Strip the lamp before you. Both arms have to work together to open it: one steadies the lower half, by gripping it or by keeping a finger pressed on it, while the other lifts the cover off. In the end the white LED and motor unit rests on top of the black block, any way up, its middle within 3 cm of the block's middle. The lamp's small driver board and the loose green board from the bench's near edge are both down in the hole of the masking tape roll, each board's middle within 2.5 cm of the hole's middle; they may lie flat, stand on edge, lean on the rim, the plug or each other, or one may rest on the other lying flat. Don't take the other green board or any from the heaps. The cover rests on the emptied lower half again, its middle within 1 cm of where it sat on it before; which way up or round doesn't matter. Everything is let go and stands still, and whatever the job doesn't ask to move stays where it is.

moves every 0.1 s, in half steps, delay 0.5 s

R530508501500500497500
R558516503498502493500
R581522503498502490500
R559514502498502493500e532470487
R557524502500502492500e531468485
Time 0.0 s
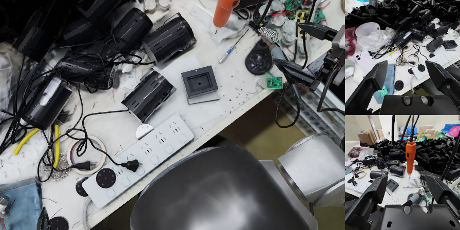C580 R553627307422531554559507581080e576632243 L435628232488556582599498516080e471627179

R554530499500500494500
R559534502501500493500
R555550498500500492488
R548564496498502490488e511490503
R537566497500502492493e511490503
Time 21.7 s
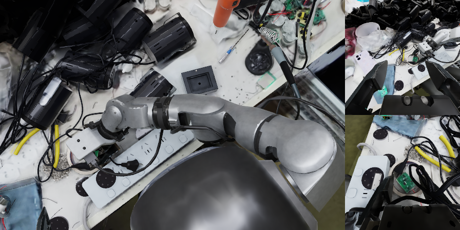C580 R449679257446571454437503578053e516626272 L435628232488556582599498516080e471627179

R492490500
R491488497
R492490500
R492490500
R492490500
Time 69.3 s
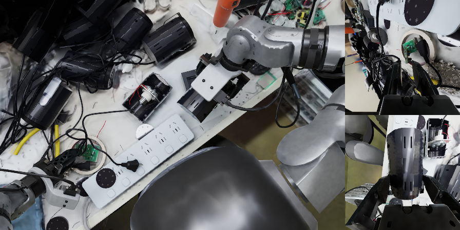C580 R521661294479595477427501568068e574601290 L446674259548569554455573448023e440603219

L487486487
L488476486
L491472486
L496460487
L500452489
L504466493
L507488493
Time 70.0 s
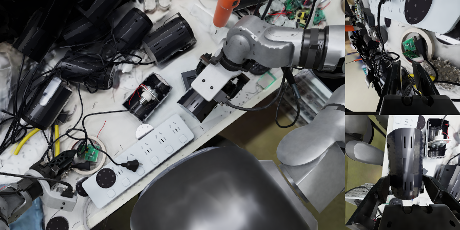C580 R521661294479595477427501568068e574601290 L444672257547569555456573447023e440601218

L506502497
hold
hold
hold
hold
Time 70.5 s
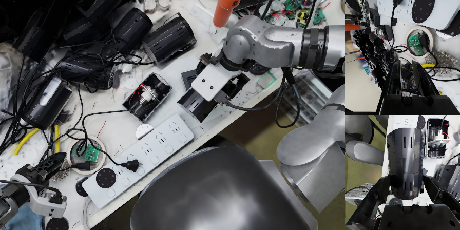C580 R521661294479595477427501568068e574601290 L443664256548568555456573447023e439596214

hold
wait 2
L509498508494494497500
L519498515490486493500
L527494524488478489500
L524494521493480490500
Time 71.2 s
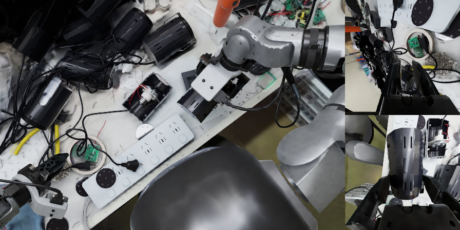C580 R521661294479595477427501568068e574601290 L443665256548569555456573448023e439596214

L524494524493480490505
L526494528491480489505
L526492531488476489500
L523492525493480490500
L524492524493480490500
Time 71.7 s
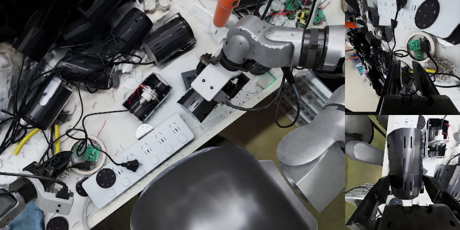C580 R521661294479595477427501568068e574601290 L446665257546572553463569438023e439595214

L524494524490480490500
L529494528488476489500
L524494524490480490500
L524494524490480490500
L524494524488478489500
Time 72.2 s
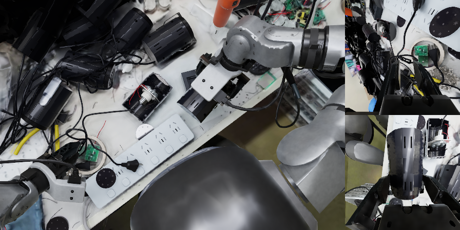C580 R521661294479595477427501568068e574601290 L450665261542574553475565428027e439594213

L532496525487476487500
L526496522490482490500
L526496522490482490506
L527494524488480489506
L532492528487476487500
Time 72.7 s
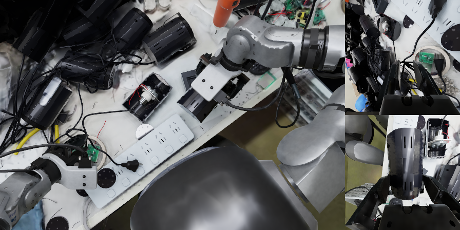C580 R521661294479595477427501568068e574601290 L455665266538576552490559420027e439593214

L524492524491480489500
L526492522490482490500
L527492524490480490500
L533492526488478489500
L526494522490482490500
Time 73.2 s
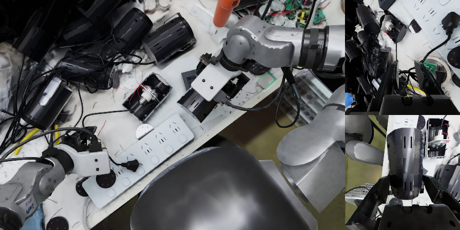C580 R521661294479595477427501568068e574601290 L461665270536579549508550414033e439593217

L526492522490480490500
L526492525488478489500
L530492526487476487500
L522492521491484492500
L523492519491484492506
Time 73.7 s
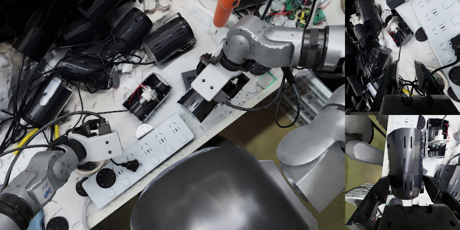C580 R521661294479595477427500568068e574601290 L465665274534581547522542412033e440593221

L524492524490480490506
L530494526487478487500
L523492522491482492500
L520494525493482493500
L519494527493482493500
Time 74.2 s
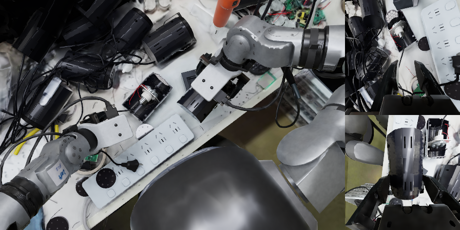C580 R521661294479595477427500568068e574601290 L469666277532584544536532412035e441593226

L523494528493482490500
L520496525491482492500
L516496521494486492500
L514496520493486493500
L514496520494486494500
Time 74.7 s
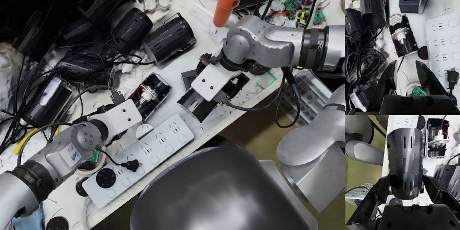C580 R521661294479595477427500568068e574601290 L475666281532586540549521416038e442594232

L517496520493486493500e507512515
L514496520496486493500e506512511
L514496520496488493500
L516492518497490494500
L510494515497492494500
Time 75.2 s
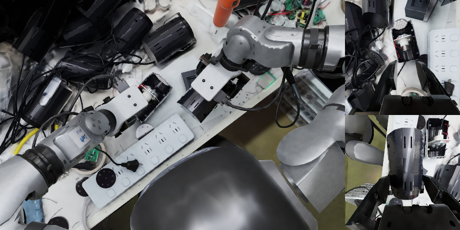C580 R521661294479595477427500568068e574601290 L478667285532587538559513420038e444596237

L512494514497492494500
L512494514497492494500
L513494513497492494500
L510494513499494496500
L513494513499494496500
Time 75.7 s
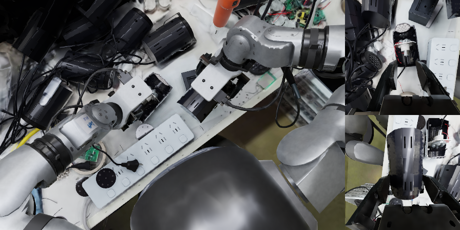C580 R521661294479595477427500568068e574601290 L480668287531588536566507425038e446598240

L513494513499494496500
L513494513500494494500
L510494513500494494500
L510492513499494496500
L513492513497494494500
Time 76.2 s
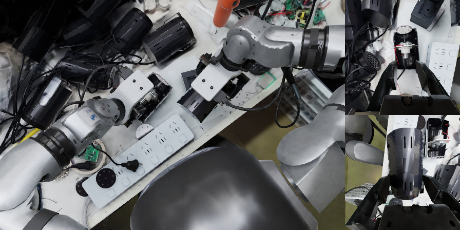C580 R521661294479595477427500568068e574601290 L481668289531589534569504428038e447599242

L513492513497494494500
L512492514500494494500
L512492511499494496500
L510492510
L507490507
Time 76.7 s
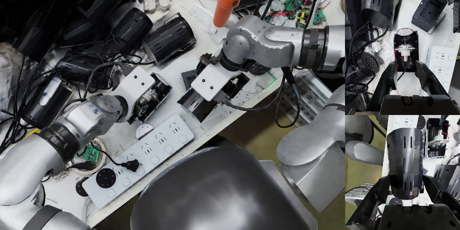C580 R521661294479595477427500568068e574601290 L482669290532589533572500431038e448599244

L506490508
L507490507
L506490508
L507490507
L507490507
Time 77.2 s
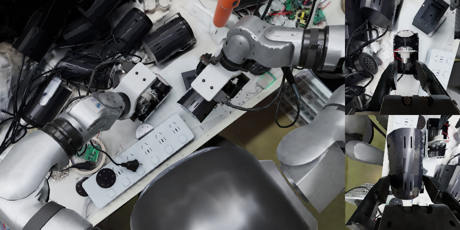C580 R521661294479595477427500568068e574601290 L483669291532589532575497433038e449600245

L507490507
L507490507
L507490507
L507490507
L507490507
L506492506
L506494503
L504496501
L501496501
L500496503
L501496501
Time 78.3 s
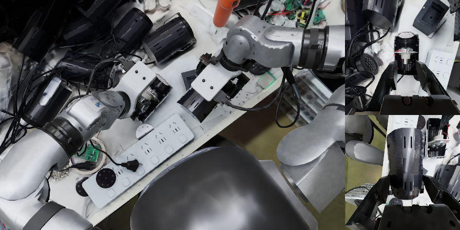C580 R521661294479595477427500568068e574601290 L483669291532589533575497434038e450600245

L500496503
L500496503
L500496503
L500496503
L500496503
L500496503
L501496501
L501496501
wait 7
L501508501
L503518503
L504524504
L503524503
L499518501
L497518500
L499520501
L500522500
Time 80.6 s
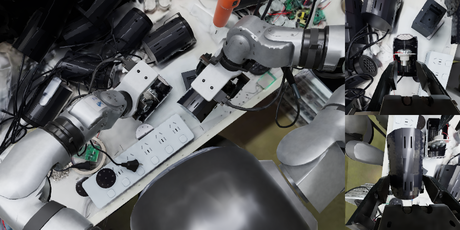C580 R521661294479595477427500568068e574601290 L485670292533588533575497434038e450601246

L497520500
L497516497
L499514499
L499514499
L499516499
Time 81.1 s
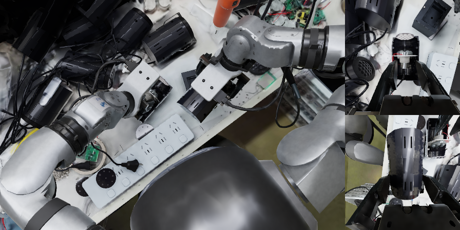C580 R521661294479595477427500568068e574601290 L485673292533588533575497434038e451603246

L499516499
L500516497
L497516497
L497516497
L499516499
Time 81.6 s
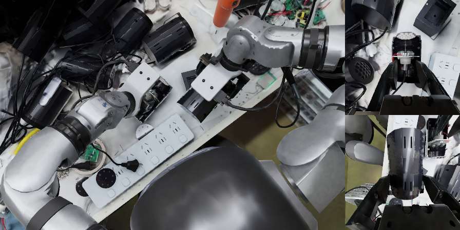C580 R521661294479595477427500568068e574601290 L485675293532588534575498434038e452604247

L500516497
L500516497
L499516496
L500516497
L500514497
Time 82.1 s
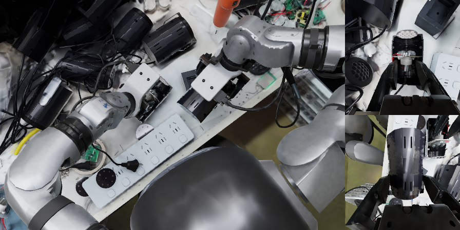C580 R521661294479595477427500568068e574601290 L485677293532588534575497434038e452606247

L499510496
L499508496
L499508496
L499508496
L499508496
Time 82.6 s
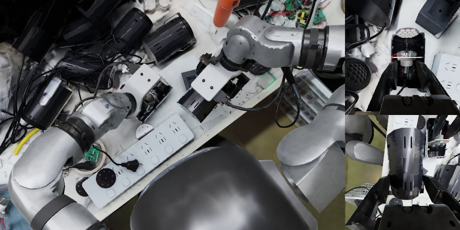C580 R521661294479595477427500568068e574601290 L485678293532588534575498434038e453607247

L499508496
L499508496
L499508496
L499508496
L499506496
L500504497
L500504497
L500504497
L500504497
L500504497
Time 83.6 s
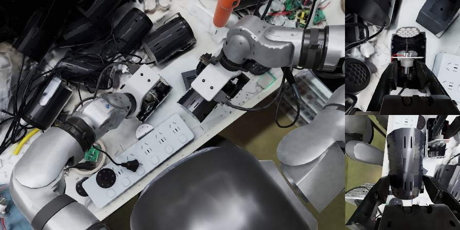C580 R521661294479595477427500568068e574601290 L485679293532589534575498434038e453608247

L500504497
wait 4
L500500500501500499494
L500500500500500500494
L500500500500500500487
L499500499500500500487
L499500499500500500487
L499500499500500500487
L497500500500498500494
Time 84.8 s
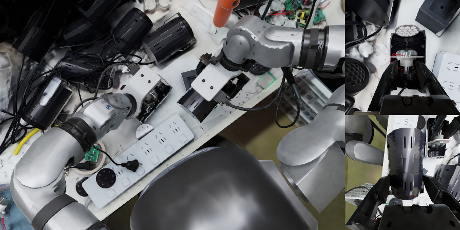C580 R521661294479595477427500568068e574601290 L485680293533588534575498434034e453608247

L497500500500498500494
L497500500500500500494
L499500499500500500504
hold
hold
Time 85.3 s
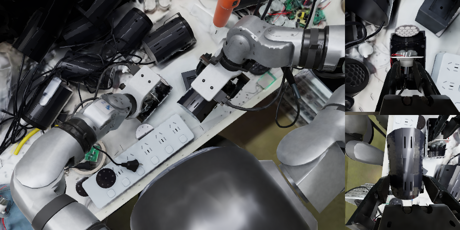C580 R521661294479595477427500568068e574601290 L485680293533588534575498434024e453608247

L497482500
L497464500
L503438500
L510420501
L503436491
L495462482
L494478477
L491476480503500497500
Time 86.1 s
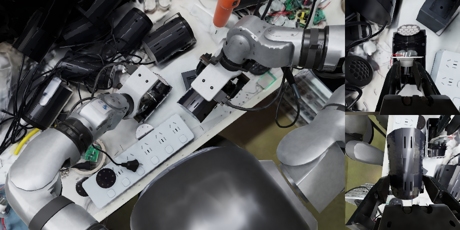C580 R521661294479595477427500568068e574601290 L484675293531589534575499434024e451605246

L490476482
L488482480504500496500
L490488479504502496500
L485492478
L488496475
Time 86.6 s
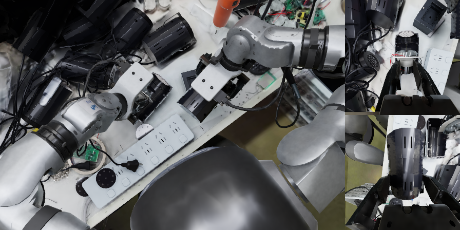C580 R521661294479595477427500568068e574601290 L481666289532589534575498434024e447598242

L487496473503502497500
L487496476
L488496478
L495498485
L495498485503502497500
